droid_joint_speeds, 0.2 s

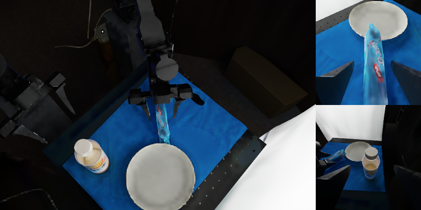R joints 5 47 47 -33 -1 -1, 284 -222 227, 83 9 -55, 11 -99 1, 86. L joints -28 105 62 -4 9 9, 404 12 61, 52 -44 -73, -64 -77 0, 71. Camera 597 -209 817, -27 29 -92, 73 69 0

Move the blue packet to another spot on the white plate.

[0.00, 0.00, 0.00, 0.00, 0.00, 0.00, 0.00, 0.01, 0.01, 0.02, -0.02, 0.01, 0.02, 0.24]
